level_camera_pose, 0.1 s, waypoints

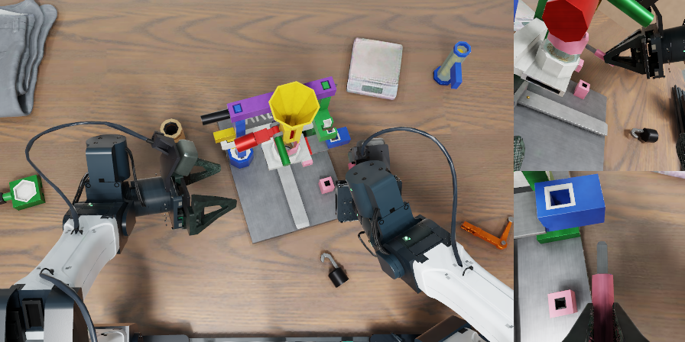R 172 828 273, -8 72 69, 99 0 11, 12. L -58 774 242, 94 25 23, 32 -49 -81, 90. Camera 925, 0 95 33, 100 0 0
R543707318492572569599500511012 L485694310594525523532451419090

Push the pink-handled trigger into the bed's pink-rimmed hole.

R535707309485571569598500520000 L486694310594525522532450419091
